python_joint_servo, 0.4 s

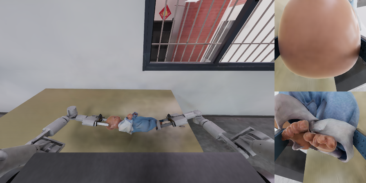R joints -61 59 56 -55 119 90 -66, 378 -188 126, -17 96 -23, 75 -2 -66, 83. L joints -114 -69 110 -52 -111 92 64, 394 241 119, -11 -99 -10, -72 1 69, 89. Torso joints 227. Base. Camera 56 -1 739, 77 1 -64, 0 -100 -1
right.servo_j([-1.072, 1.027, 0.986, -0.960, 2.069, 1.579, -1.153])
right.gripper.move(0.083)
left.servo_j([-1.982, -1.210, 1.923, -0.915, -1.937, 1.601, 1.125])
left.gripper.move(0.089)
torso.move(0.227)
base.move(0.000, 0.000, 0.000)

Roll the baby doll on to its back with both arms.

right.servo_j([-1.113, 0.996, 0.991, -1.065, 1.997, 1.484, -1.356])
right.gripper.move(0.044)
left.servo_j([-1.968, -1.212, 1.913, -0.970, -1.861, 1.567, 1.348])
left.gripper.move(0.048)
